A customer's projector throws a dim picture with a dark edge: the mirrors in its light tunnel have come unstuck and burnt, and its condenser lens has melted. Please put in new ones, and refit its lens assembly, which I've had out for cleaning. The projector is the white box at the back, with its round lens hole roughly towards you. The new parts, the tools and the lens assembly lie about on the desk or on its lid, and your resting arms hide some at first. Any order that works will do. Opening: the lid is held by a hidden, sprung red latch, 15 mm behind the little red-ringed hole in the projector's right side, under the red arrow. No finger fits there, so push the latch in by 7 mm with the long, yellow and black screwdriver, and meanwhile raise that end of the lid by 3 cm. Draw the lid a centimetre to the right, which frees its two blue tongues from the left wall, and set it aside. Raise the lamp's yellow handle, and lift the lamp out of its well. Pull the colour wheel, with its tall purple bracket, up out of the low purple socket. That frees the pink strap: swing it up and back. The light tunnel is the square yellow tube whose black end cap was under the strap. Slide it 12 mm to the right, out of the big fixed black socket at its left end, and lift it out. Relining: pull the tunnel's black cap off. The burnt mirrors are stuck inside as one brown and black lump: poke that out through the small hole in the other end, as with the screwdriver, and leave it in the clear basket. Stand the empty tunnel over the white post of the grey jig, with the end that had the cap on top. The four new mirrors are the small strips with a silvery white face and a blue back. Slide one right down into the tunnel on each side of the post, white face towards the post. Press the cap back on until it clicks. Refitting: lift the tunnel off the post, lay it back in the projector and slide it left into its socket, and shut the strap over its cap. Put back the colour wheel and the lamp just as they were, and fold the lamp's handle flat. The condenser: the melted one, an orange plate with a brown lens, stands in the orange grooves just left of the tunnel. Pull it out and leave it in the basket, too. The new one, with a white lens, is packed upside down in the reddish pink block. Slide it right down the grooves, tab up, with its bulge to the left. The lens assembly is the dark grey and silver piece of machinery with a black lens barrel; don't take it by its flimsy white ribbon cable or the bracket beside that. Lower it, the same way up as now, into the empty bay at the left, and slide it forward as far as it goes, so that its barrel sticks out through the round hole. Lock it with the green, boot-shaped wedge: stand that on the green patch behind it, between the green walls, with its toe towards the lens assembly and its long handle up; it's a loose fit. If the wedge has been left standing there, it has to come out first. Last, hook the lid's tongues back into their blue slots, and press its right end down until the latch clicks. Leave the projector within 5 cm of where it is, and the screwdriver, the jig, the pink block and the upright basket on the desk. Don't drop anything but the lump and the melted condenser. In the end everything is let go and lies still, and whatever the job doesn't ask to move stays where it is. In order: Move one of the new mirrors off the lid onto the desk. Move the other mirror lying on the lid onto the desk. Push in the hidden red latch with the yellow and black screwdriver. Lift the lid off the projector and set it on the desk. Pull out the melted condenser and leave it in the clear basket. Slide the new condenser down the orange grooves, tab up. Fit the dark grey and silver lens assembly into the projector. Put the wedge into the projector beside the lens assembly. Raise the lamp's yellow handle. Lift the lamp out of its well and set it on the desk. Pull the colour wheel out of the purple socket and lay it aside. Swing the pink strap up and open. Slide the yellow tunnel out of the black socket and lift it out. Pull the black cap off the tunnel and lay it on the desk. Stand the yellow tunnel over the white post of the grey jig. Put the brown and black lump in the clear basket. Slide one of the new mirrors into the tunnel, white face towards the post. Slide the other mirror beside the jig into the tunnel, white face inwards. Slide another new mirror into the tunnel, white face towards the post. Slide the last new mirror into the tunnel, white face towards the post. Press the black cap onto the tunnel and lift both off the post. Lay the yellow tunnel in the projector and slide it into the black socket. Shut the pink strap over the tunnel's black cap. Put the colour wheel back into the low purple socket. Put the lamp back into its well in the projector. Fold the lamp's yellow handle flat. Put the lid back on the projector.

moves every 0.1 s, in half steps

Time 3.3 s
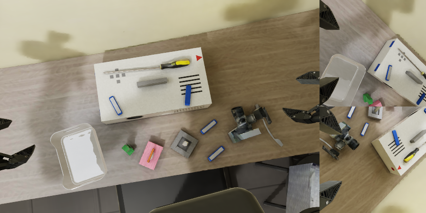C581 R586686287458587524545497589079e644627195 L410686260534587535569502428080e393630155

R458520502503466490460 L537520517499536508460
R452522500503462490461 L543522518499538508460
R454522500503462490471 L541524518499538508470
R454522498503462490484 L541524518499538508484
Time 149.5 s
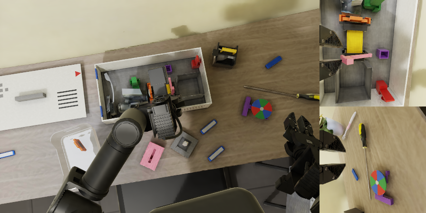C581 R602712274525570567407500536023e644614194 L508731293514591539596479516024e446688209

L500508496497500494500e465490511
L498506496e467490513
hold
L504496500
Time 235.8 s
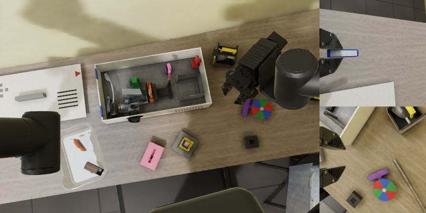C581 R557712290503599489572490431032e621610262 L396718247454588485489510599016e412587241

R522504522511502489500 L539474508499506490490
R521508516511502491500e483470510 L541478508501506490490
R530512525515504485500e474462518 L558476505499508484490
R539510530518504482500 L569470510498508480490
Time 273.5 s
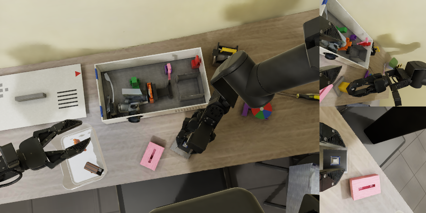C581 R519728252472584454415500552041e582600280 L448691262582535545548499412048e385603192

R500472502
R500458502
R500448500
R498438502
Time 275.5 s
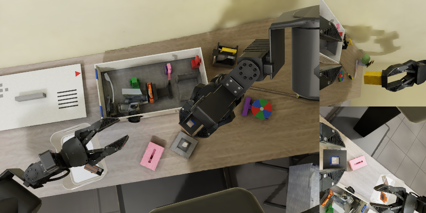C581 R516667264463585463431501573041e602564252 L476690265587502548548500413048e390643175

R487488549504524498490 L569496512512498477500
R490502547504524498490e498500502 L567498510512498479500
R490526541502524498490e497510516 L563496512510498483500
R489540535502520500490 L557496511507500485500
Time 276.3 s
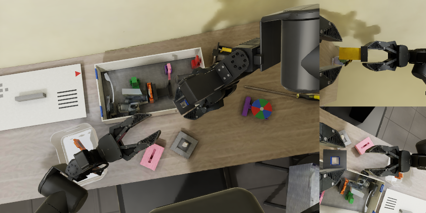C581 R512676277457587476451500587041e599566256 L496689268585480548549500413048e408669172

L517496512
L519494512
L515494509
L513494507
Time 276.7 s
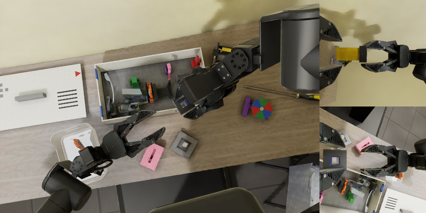C581 R512676277457587476451500587041e599566256 L499688270585479548549499413048e409671173

L513496507
L513496507
L513496507
L508496505
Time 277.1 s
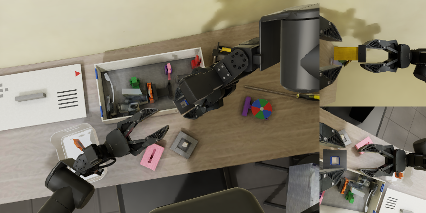C581 R512676277457587476451500587041e599566256 L502688271585479548549499413048e410672174

L504498502
hold
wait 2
L509498507
L519496512
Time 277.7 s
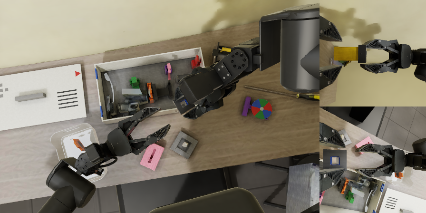C581 R512676277457587476451500587041e599566256 L503688272585480548549499413048e411672174

L531490517
L534490519
L527490516
L521492514502500498500
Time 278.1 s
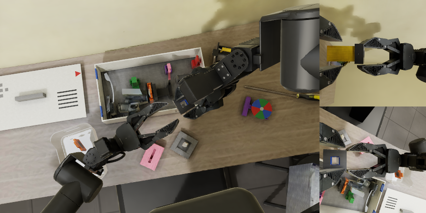C581 R512676277457587476451500587041e599566256 L509686275585479548549499413048e414675177

L519494512
L517496510
L513496507
L509496507
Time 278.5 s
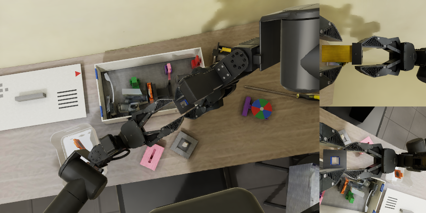C581 R512676277457587476451500587041e599566256 L512685277585479548549500413048e416677178

L511496507
L511496507
L512496505
L506498503500500500460
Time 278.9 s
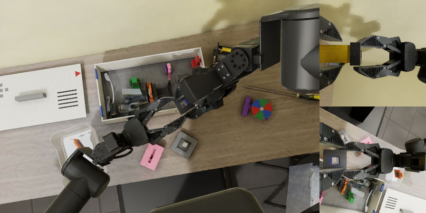C581 R512676277457587476451500587041e599566256 L514685278585479548549500413048e417678179

L502500500500500500460
L500500500500500500462
L500500500500500500469
L500500500500500500469
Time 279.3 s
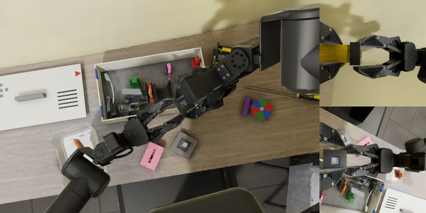C581 R512676277457587476451500587041e599566256 L514685278585479548549500413033e417678179

L500500500500500500469
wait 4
R500504500
R500508500
R500508498498500500514
R500506498498500500514
R500504498500500500512
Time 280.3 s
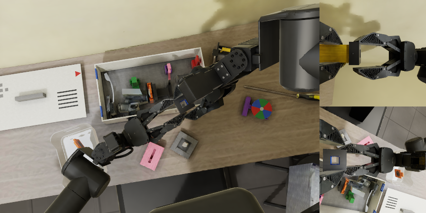C581 R512676277457587476451500587049e599566256 L514685278585479548549499413033e417678179

R502502498500500500506
R502502496
R502502496
R502502496
R502502496
R514480501
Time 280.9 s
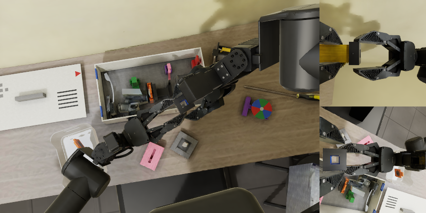C581 R513676277457587476451500587054e600566256 L514685278585479548549500413033e417678179

R525458508
R545460518
R562472520
R565480516
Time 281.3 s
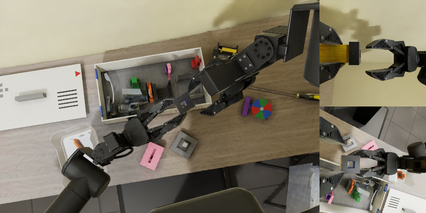C581 R522669280457587476451500587054e608566249 L514685278585479548549500413033e417678179

R563492512 L498504504497500506490
R568504508e563536472 L497508506497502510490
R572512505e567542470 L495510510497502514490
R544508502 L497508506497502510490
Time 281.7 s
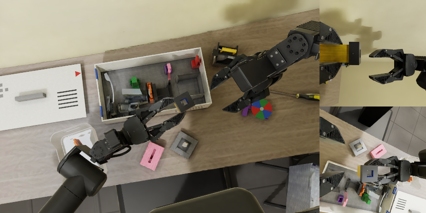C581 R536670281457587476451500587054e620572243 L514686279587485547548501412033e414676180

R544508502 L495510508497502514490
R560512501500498500500 L495518512492504519490
R572518503500498498500 L493518515492504523490
R546510504 L495508512497502516490
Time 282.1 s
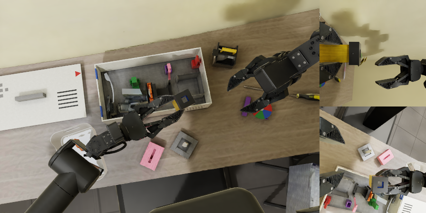C581 R547672281458588475450500586054e626576239 L513689281589499546546503411033e410673183

R542518500500498496470 L495508510497502516490
R555530493503492492470 L495518512492504521490
R563538490501492490477 L493516515492504523490
R539522495501496494491 L495506512497502514490
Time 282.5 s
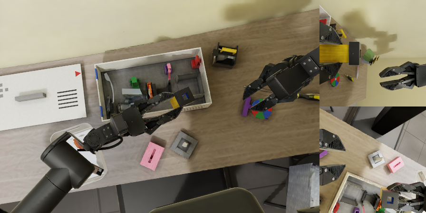C581 R557678280464590475445502584026e629579236 L512692283589513543543504410033e406670187

R537526493503494492500 L495508510497502516490
R549538488505488486500 L493520511492504521490
R556548481503488484500e511514495 L493516515492506523490
R533530487501492492500e510514497 L497508510495504516490
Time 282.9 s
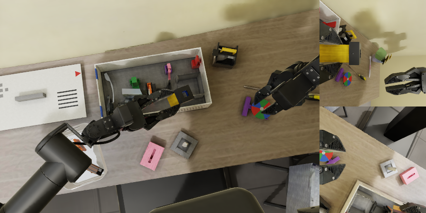C581 R566685278474593475440504580024e630580236 L511696286588527540540506408033e404668192

R531530487501492492500 L497508510497502516490
R547542486503488486500 L495518510492504521490
R554552481503488484500 L493516513492504523490
R534534485501492492500 L497504512497504514490
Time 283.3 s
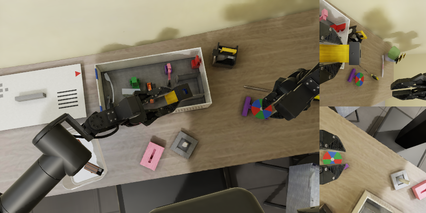C581 R575692276484596477434507575024e630581236 L510699287584540536537507407033e403666198

R532534483503490492500 L499506510497504514490
R543546486507486487500 L495518512492504521490
R550554478505484484500 L495516516492504523490
R532536483501492490500 L499506512497504514490
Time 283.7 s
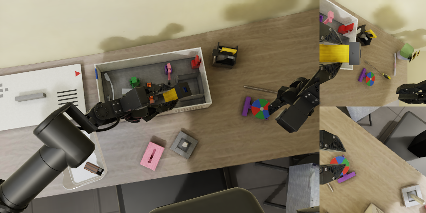C581 R583701274494598480428510569024e630581237 L509702289579553532533506406033e404665206

R530538485503492490500 L497508510497504516490
R539550488509484485500 L493520511492504523490
R542558478508482483500 L494516518494504524490
R536562477509482485500 L496516520494506526490
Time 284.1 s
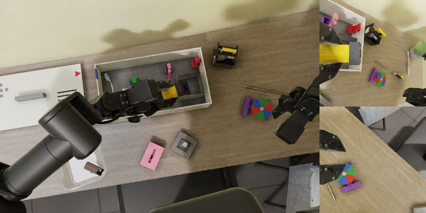C581 R590710273506599488422512562024e629582240 L508706291571566526529506405033e407664215

R534566481514480483500 L492522519491506529490
R526554478509486487500 L494514518494504524490
R514556477511484487500 L492516519491504527490
R513566487520478484500 L490526519489506535490
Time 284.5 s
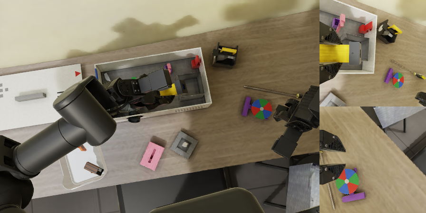C581 R596721273519598503416514553024e628588245 L506710294557580518525505403033e413660229

R496572480521478486500 L492524525489508537490
R486568479521480488500 L488526525489508537490
R472560477523482490500 L485526529488506539490
R464554477525482490500 L486526527488506539490
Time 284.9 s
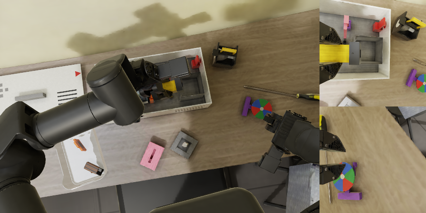C581 R593732275526593528411512543024e624604257 L505716298535594507518501402033e423651245

R452546474525484492500 L488540523493506532490
R444542473527486494500 L488554517496502522490
R442532477526490496500 L491540505495500512490
R448526473520492496500e392630540 L496514502
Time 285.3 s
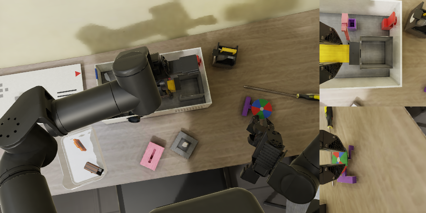C581 R582736275527582550408507539024e607628271 L504723300523597503516499401033e430648252

R456518480516492497500e442600503 L495500506
R471510491516496499500 L496500502
R474504498514498499500
R478502498512500499500e576534441
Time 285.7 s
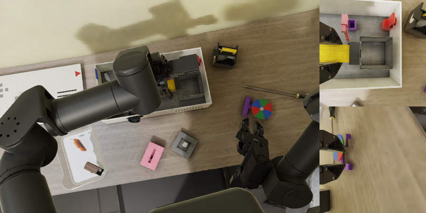C581 R575737274525576560406504535024e604642268 L504723301523597503516500401033e430647252

R488498499508502501500 L496502502
R492498497506504501500 L496502502
R486498501508502501500e551526442 L496502502
R492500497508502501500 L496502502e498488504
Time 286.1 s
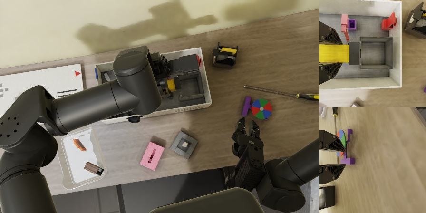C581 R572736274525572565407501536024e616647257 L504723300523597503516499401033e430647252

R492500497506502501500 L496502502e496488504
R494502495 L496498504
R498502496e516510473
Re514504483
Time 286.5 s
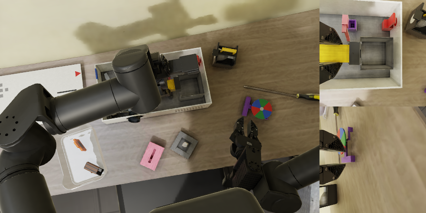C581 R571736274526570566407500536024e619650252 L504723301523597503516500401033e430646253

R502502496
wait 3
L500504500
L502510500
L502514500
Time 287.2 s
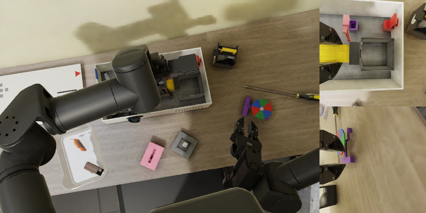C581 R571736274526571566407500537024e620650251 L503724301522597503516500401033e430646252

L504516498
L504514498
L504514498
L504514500
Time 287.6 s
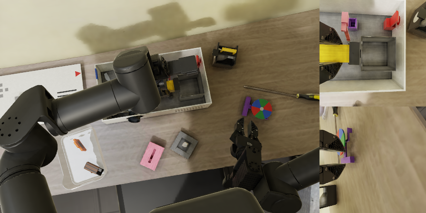C581 R571736274526571566407500536024e620650251 L503727301522597503516500401033e431647252

L504514500
L502514498
L500516498
L500514498e500496502
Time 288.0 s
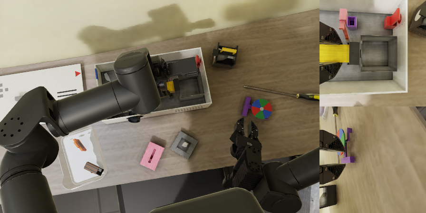C581 R571736274526571566407500536024e620650251 L503730300522597503516499401033e431648252

L500514500e500494502
L498512502
L500514502
L502516498
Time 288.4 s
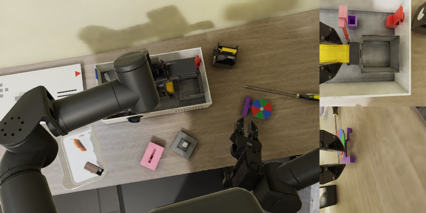C581 R571736274526571566407500536024e620650251 L503732301522597503516500401033e431648252

L502516498
L504514498
L504514498
L504514500
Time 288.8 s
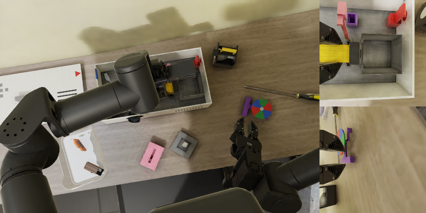C581 R571736274526571566407500536024e620650251 L503735301522597503516500401033e431649251

L502514498
L502512498
L502512498
L502512500
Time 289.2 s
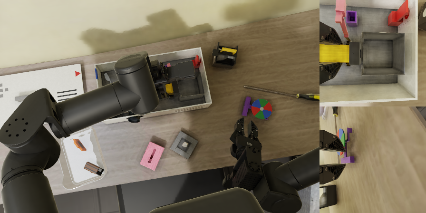C581 R571736274526571566407500536024e620650251 L503737301522597503516500401033e432650251

L504512500
L500500500
L500500500
hold
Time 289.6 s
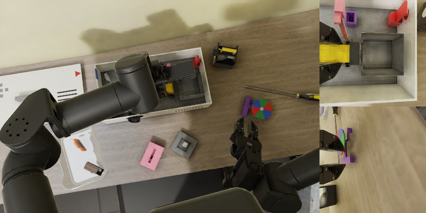C581 R571736274526571566407500536024e620650251 L503737301522597503516500401033e432650251

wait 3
L498500498
L494500497
L488500497
L484500499
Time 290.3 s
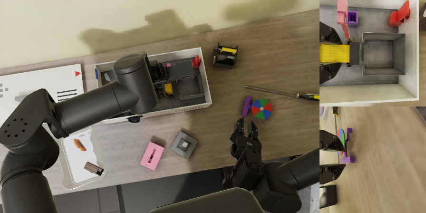C581 R571736274526571566407500536024e620650251 L502737301523597503516500401033e431650250

L488500499
L486500499
L484500499
L488500501
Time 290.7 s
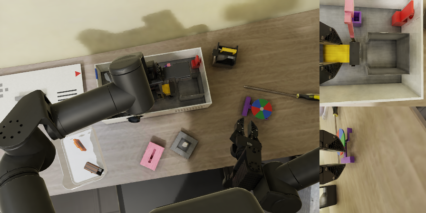C581 R571736274526571566407500536024e620650251 L500737300523597503516500401033e429650250

L492500501
L492502501
L492502501
L492502501
L492502501
L492502501
L492502501
L492502501
L492502501500498500514
L492502501500498500513
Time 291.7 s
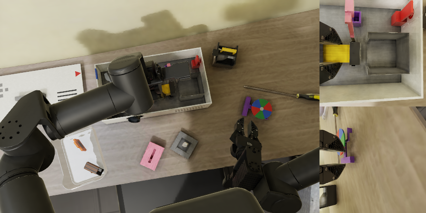C581 R571736274526571566407500536024e620650251 L500737300523597503516500401037e429650250

L492502501500498502511
hold
hold
hold
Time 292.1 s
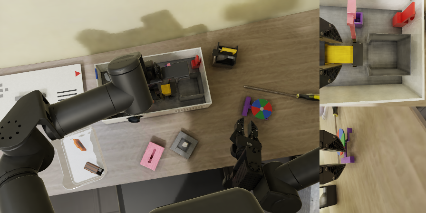C581 R571736274526571566407500536024e620650251 L499737301523597503516500401044e428650250

hold
L496488498
L492474497
L488456499
L486444501
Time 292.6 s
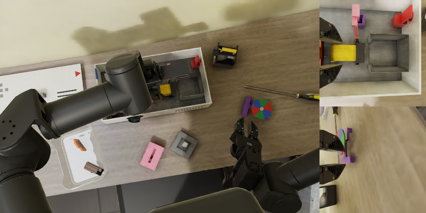C581 R571736274526571566407500536024e620650251 L498731300522598503516499401044e426647250

L486428503
L492416503
L508408527505502494460
L518408546509502493460
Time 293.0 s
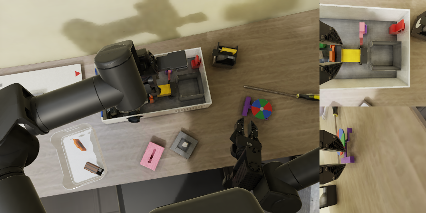C581 R571736274526571566407500536024e620650251 L496716302523597504517500401025e424640252

L525432560511500491466
L530458563509502491486
L527476557507502491500
L517484534505500494500
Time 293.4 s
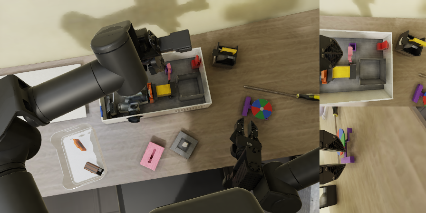C581 R571736274526571566407500536024e620650251 L500708314528595509516505401000e426636254

L514500525504500496500
L518510526504502496500
L516514524505502494500
L514512519
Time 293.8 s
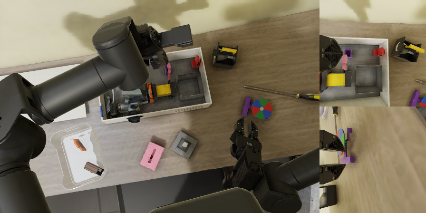C581 R571736274526571566407500536024e620650251 L502710319530595512516507402000e428637255

L513508515
L513506513502500498500
L511506511
L511506511502502496500
